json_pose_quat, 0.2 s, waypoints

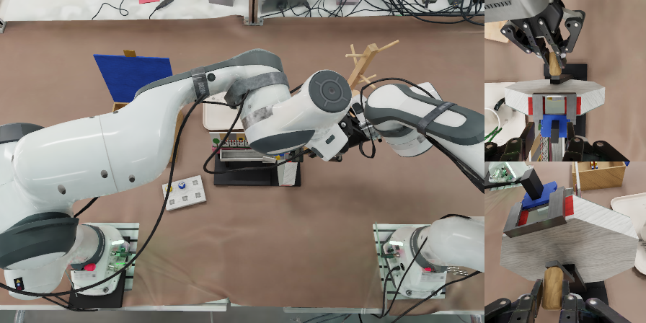R 281 -181 205, -12 67 -73, 98 -1 -18, 23. L 258 -93 326, 18 1 -98, -98 0 -18, 37. Camera -43 27 1046, 32 1 -95, 0 -100 -1
{"right": {"position": [0.281, -0.181, 0.205], "rotation": [0.310, -0.683, -0.631, -0.197], "gripper": 0.023}, "left": {"position": [0.258, -0.093, 0.326], "rotation": [0.068, -0.704, 0.704, -0.061], "gripper": 0.037}}

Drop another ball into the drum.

{"right": {"position": [0.279, -0.182, 0.208], "rotation": [0.309, -0.684, -0.630, -0.197], "gripper": 0.000}, "left": {"position": [0.242, -0.049, 0.333], "rotation": [0.060, -0.714, 0.695, -0.057], "gripper": 0.038}}
